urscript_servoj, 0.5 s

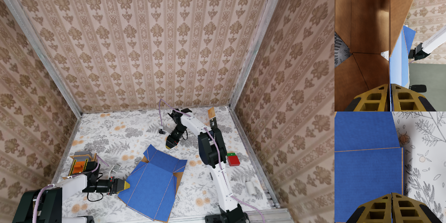R joints 20 138 118 -77 -36 -41, 380 -64 75, -30 51 -81, 77 -37 -52, 0. L joints 1 82 26 -36 72 10, 167 151 98, 1 -95 -31, -15 -31 94, 3. Camera -89 -35 896, 67 -4 -74, -7 -100 -1
servoj([0.3532, 2.4012, 2.0586, -1.3446, -0.6221, -0.7169]) # right
rq_move(255) # right
servoj([0.0145, 1.4246, 0.4492, -0.6201, 1.2532, 0.1779]) # left
rq_move(247) # left

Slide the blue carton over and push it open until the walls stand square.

servoj([0.3580, 2.4187, 2.0446, -1.3958, -0.6092, -0.7195]) # right
rq_move(255) # left
